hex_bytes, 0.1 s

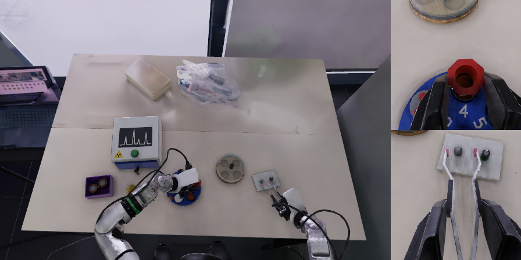R 299 929 174, -31 71 63, 90 1 44, 31. L 6 945 238, 70 69 19, 27 -1 -96, 30. Camera 985, 0 90 43, 100 0 0

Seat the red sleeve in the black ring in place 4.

800800800800800800A8D8008008007FF833803FFF
